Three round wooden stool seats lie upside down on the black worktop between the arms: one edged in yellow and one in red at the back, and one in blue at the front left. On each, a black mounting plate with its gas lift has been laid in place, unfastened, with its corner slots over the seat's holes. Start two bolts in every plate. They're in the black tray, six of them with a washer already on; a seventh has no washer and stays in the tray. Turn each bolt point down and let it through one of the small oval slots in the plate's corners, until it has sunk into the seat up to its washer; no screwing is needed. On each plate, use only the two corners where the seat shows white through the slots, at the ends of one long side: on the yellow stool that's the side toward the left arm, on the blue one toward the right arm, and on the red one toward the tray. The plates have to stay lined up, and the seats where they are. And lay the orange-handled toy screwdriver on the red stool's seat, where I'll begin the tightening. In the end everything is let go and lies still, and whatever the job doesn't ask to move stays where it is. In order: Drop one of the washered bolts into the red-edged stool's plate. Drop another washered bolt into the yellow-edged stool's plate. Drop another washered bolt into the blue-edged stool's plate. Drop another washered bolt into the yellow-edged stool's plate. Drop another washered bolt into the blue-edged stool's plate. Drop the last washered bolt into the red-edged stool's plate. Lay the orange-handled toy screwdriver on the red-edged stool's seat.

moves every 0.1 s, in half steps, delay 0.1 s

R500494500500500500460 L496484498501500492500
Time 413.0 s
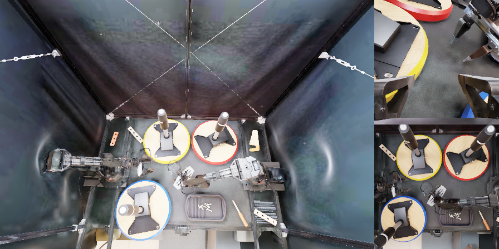C564 R493803303471590534434507425062 L455786315582556507472530591063

R500490500500500500460 L492466499501498483500
R498480499500500500470 L502444486492498479500
R496470498499498502488 L511432474484498480500
R492464499 L516436472485500483500
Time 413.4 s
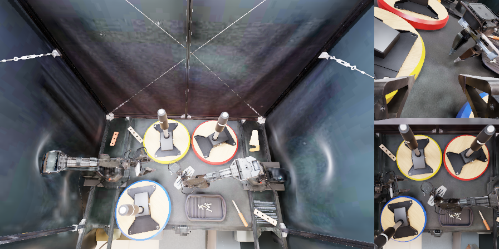C564 R495804303474590534434509426019 L454779313587549506473537589063

R497440503498500510500 L536438467477498492500
R502416510498500514500 L552442464469494502500
R502428510499500513500 L543458470477496503500
R515446532500504506500 L537470474482496507492
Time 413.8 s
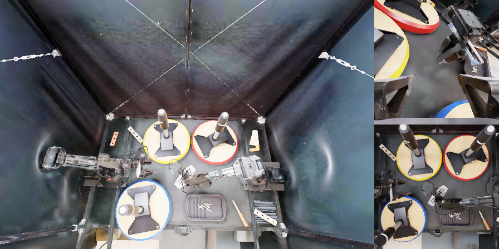C564 R495796304470589534433506426019 L460772306587548500472551582063

R526456550501506503500 L541474480481492509492
R534452569501508503500 L546474474478492510495
R520462550500506504500 L535476480485496505500
R522470551499508502500 L535478480487494505495
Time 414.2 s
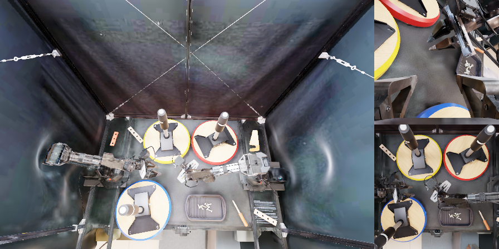C564 R500792313472589535431507428019 L465770303584554498465557574055

R529476556500510500500 L542478479483490508500
R532474568500512500500 L547478472485490511500
R524478556502510501500 L536480481491494507500
R523478553501510503500 L544482477487490510500
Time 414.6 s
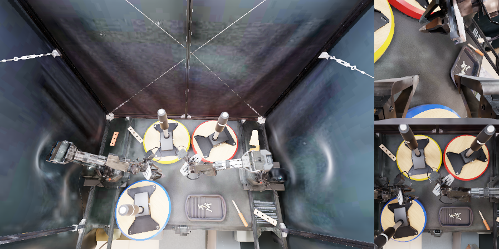C564 R505790323477590537427509433019 L470769299580560497456562565051

R527480555501510503500 L558480470479482513500
R518478540500508504500 L569484460475478518492
R508484523498506504500 L571484456475476518492
R500486504 L569486460475474518491
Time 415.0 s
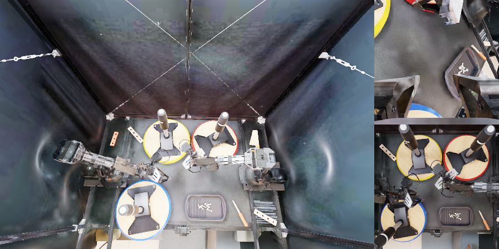C564 R510789331480590539423509437019 L479770294573568497442564550045

R496484498 L571484461476474516495
R496486498 L568488462476472516493
R494484498 L568490462478472517495
R496490498 L567490459478472517493
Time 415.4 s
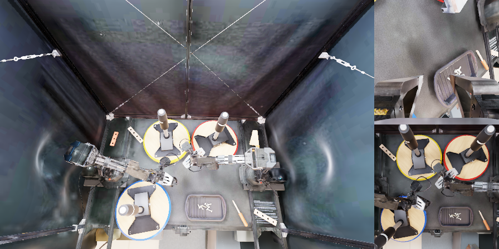C564 R510788331479590538422509438018 L490771287563577498426561529036

R497492501 L568492462476470516495
R496496498 L568492462477468514493
R496496498 L568494462477468514495
R496498498 L567494461479470513493
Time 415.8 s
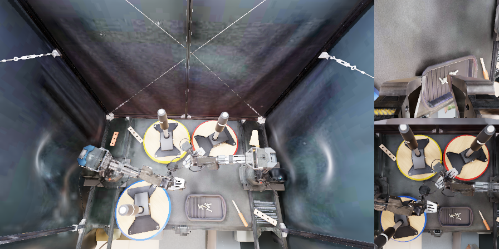C564 R510788331479590538423508437018 L501774280553585498415553504028

L568498463479470513500
R496496498 L568498462477468512494
L568498462477468512500
L568502462477468512493
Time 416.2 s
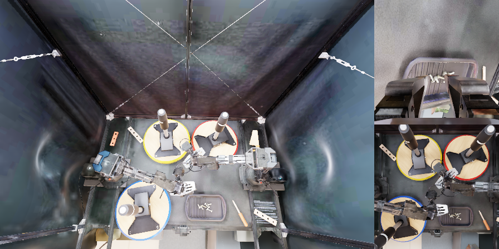C564 R510788331479590538423508437018 L512779273543590497412542480020

L568506462477468512495
L568512463477468512500
L566512467480468511500
L547500476486478507500
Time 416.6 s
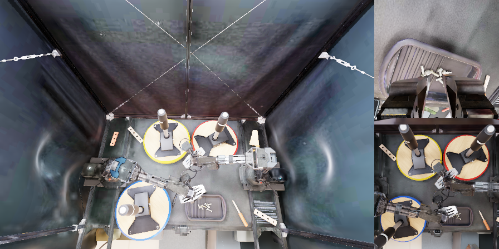C564 R510787331478590538422508437018 L523787266534594493414528457015

L541502480488482503500
L539504484488484503500
L538508488490486504500
L534498491490486502500
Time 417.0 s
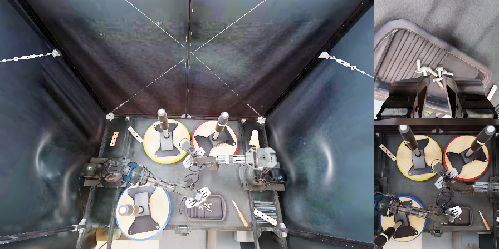C564 R509787331478590538422508437018 L530797261527596490418517445015

L529486499494490500500
L521480502495492496500
L519476506498494495500
L517478505497496497500
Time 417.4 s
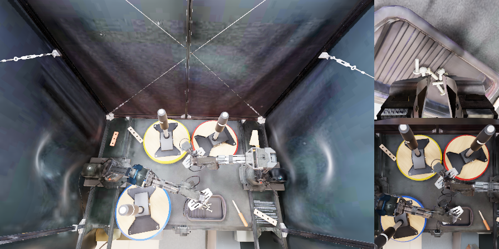C564 R509787331478590538422508437018 L531801260524596489420513442015

L517476505
L517476507
L517472507498496495500
L517474507498496495500
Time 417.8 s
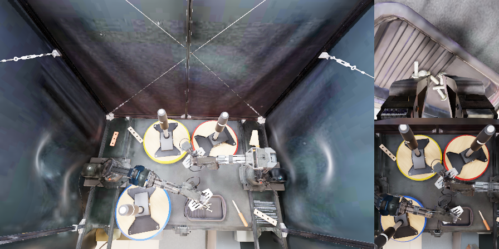C564 R509787331478590538422508437018 L532805260522597489420512441015

L516470509498496495500
L516462509498496495500
L513460510498496495500
L512460507499498493500
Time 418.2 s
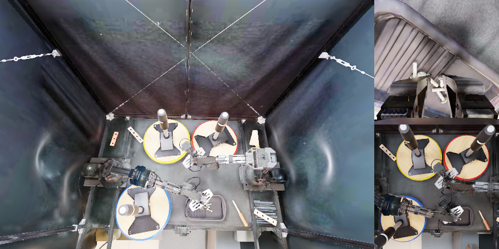C564 R509787331478590538422508437018 L533806259522597489421511440015

L514460508499498493500
L511462509498498495500
L511462509499498493500
L508466506499498493500
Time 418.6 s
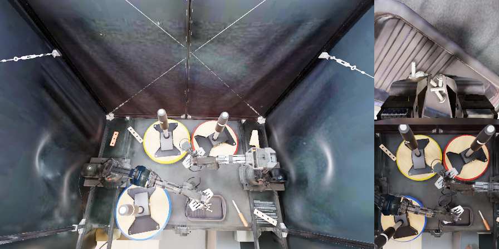C564 R509787331478590538422508437018 L533805260522597489421511440015

L507468499
L503480499
L499494497
hold
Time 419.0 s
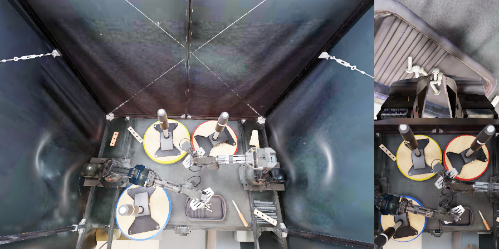C564 R509787331478590538422508437018 L534801261525596488422513439015

hold
L497502497
L497502497
hold
L502510496
L502514494498502499500
L503524497
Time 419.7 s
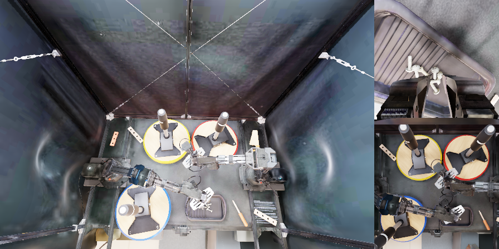C564 R509787331478590538422508437018 L535801261526596488422513439015

L501530498499502502500
L498532499
L496536498502502505500
L496540500501502507500
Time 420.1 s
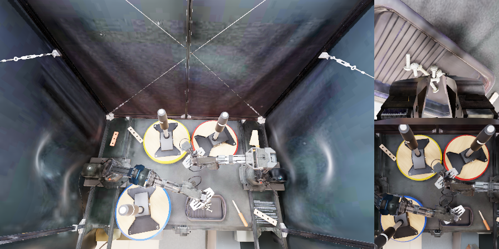C564 R509787331478590538422508437018 L535801260527595487422514439015

L497544503501502507500
L499536502
L500528500
L499526497
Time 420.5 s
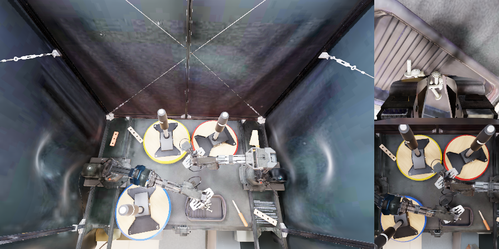C564 R509787331478590538423508437018 L535805260525596488421513440015

L499526497
L498526499
L498524499
L498522499
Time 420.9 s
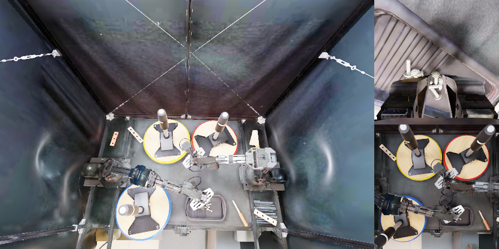C564 R509787331478590538423508437018 L535805260525596488421513439015

L500522500
L500514500
L501508498
L500506500
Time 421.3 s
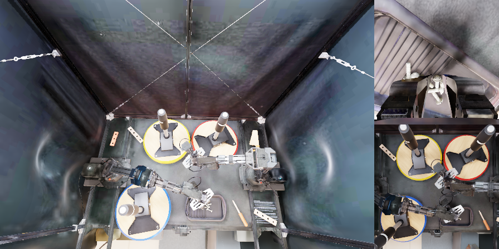C564 R509787331478590538423508437018 L535807260524596488421512440015

L500506500
hold
hold
L500498500500500500486
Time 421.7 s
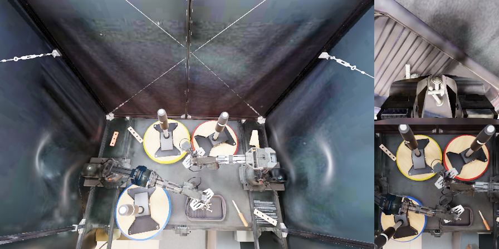C564 R509787331478590538423508437018 L535808260524596488421512440015

L500498500500500500486
L500500500500500500491
L500500500500500500491
L499498502500498500491
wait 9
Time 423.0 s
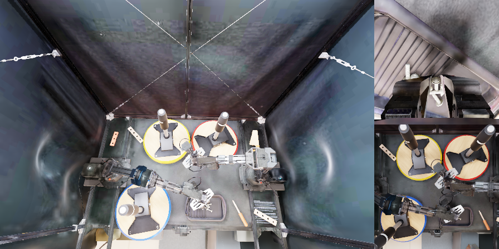C564 R509787331478590538423508437018 L535808260524596488421512440010

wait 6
L502498501500500500514
L501498498500500500510
L500498500500500500507
hold
hold
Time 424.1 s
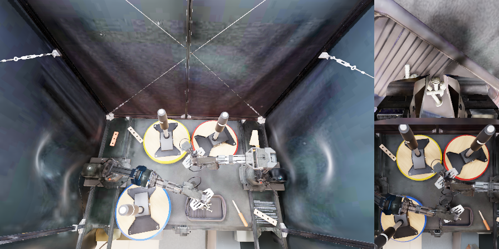C564 R509787331478590538423508437018 L535808260524596488421512440019

hold
L502494501
L502488501
L502472496
L505456498
L508442497
L510428496499500493500
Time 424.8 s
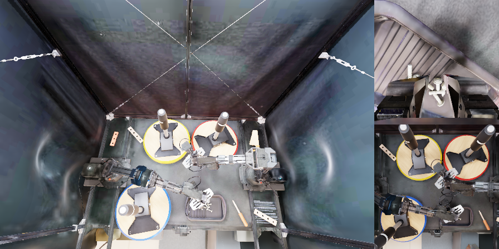C564 R509787331478590538423508437018 L533806261521597489421510440019

L504414491498502490500
L498402488497502488500
L478392469495506485500
L460386451495512485500
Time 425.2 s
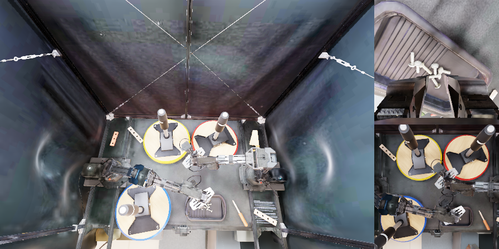C564 R509787331478590538423508437018 L533794260524596488421512440019

L440408446495514487500
L432434456497514488500
L439456474498512490500
L456488512499504497500
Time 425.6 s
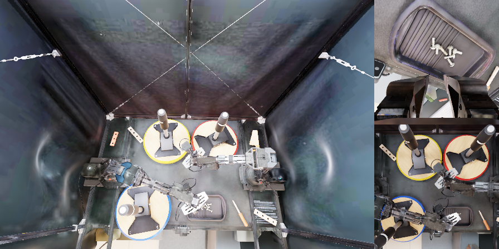C564 R509787331478590538423508437018 L523781252529594484418516446019

L468516545501496503500
L474532567502492505500
L486522553501492503500
L484518552500492504500
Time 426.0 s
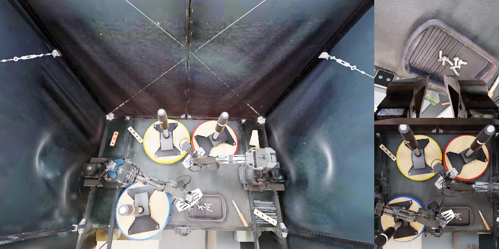C564 R509787331478590538423508437018 L516783258528595485418515445019

L481520555502492505500
L480518557502490505500
L484514552503492503500
L491508537501494503500
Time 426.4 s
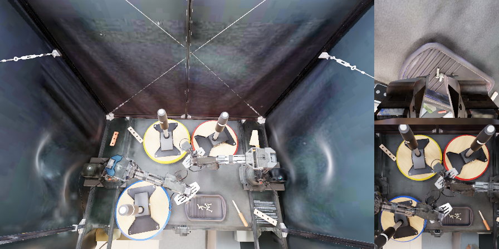C564 R509787331478590538423508437018 L512787267525596487420513441019

L488504528
L486502522499498502500
L487500521500496500500
L490498519
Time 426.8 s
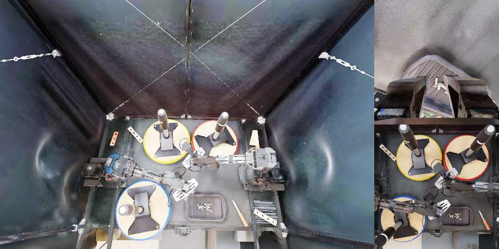C564 R509787331478590538423508437018 L510788272523597488422511439019

L489500517502498501500
L490500518501498503500
L490500518
L492500518
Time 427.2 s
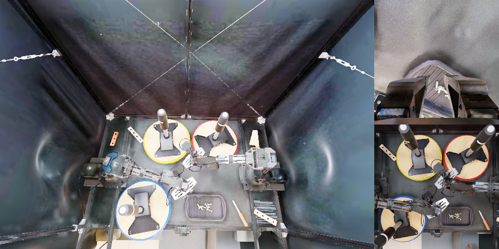C564 R509787331478590538423508437018 L507787274522597489422511438019

L496500514
L500500506
L500502504
hold
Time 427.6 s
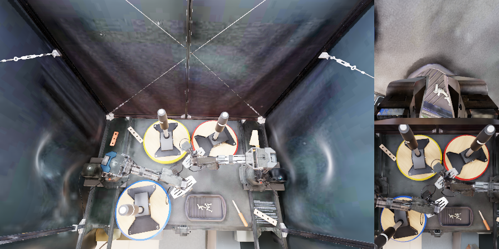C564 R509787331478590538423508437018 L506787275522597489422511438019

hold
hold
hold
hold
hold
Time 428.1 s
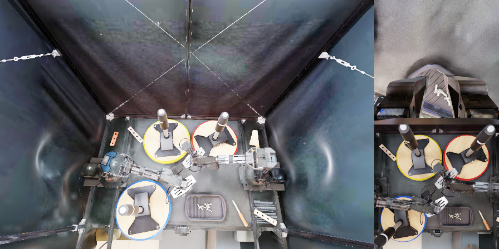C564 R509787331478590538423508437018 L507787276522597489422511438019

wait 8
R508480497501496503500 L498486499499498497500
R514458488503492508500 L496472500500498496500
R538430477505480509500 L484444497499500493500
R556414465507468509500 L469428496498504490500
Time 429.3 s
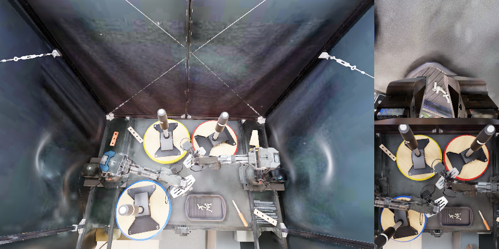C564 R511782330475589538424506435018 L506784276524596489423512438019

R559426462508466508500 L459424494499506493500
R551450467507470505500 L456428492499506493500
R547466470506472500500 L452436490500506496500
R535482480503480499500 L465456490499506497500
